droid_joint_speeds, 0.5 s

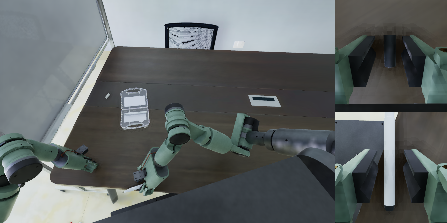R joints 132 -99 -129 -104 41 105 -13, 278 38 23, -1 41 -91, 100 3 0, 26. L joints 68 96 -58 -122 -16 120 -11, 419 223 18, 17 -18 -97, -75 -66 -1, 27. Torso joints 552. Base. Head -17 53. Camera 107 -16 677, 58 -17 -79, -28 -96 0

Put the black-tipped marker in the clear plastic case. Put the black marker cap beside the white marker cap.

[0.05, 0.03, -0.04, -0.01, 0.05, 0.00, 0.07, 0.97, -0.02, 0.01, -0.01, -0.01, -0.01, 0.05, -0.01, 0.98, 0.000, 0.000, 0.000, 0.000, 0.00, 0.00]
